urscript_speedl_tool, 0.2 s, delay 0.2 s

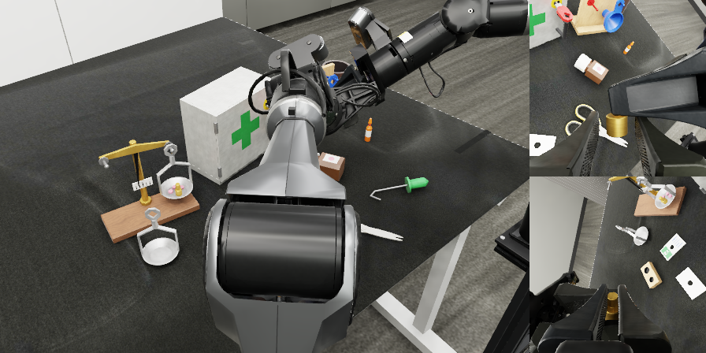R 100 388 651, -83 52 -18, 37 77 52, 9. L 99 402 626, 28 62 74, 90 -44 3, 31. Camera 685, 0 64 77, 100 1 0

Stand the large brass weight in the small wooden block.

speedl(in_tool([0.000, 0.000, 0.000, 0.00, 0.00, 0.00]), a=5) # right
rq_move(251) # right
speedl(in_tool([-0.012, 0.001, -0.090, -0.01, -0.01, 0.02]), a=5) # left
rq_move(179) # left
